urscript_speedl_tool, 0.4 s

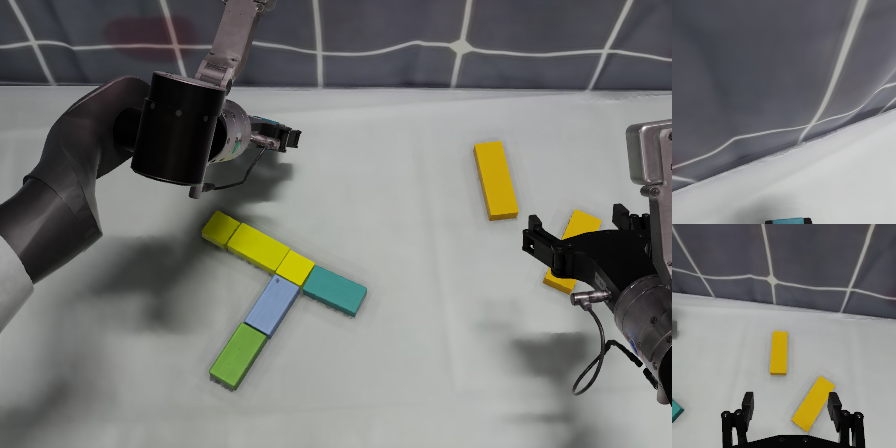R 214 693 345, -13 60 79, 99 2 15, 71. L -80 798 512, 18 82 55, 95 -1 -31, 29. Camera 852, 0 90 45, 100 0 0

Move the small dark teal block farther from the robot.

speedl(in_tool([0.000, 0.000, 0.000, 0.00, 0.00, 0.00]), a=5) # right
rq_move(0) # right
speedl(in_tool([0.010, 0.020, 0.016, -0.15, 0.00, 0.22]), a=5) # left
rq_move(192) # left
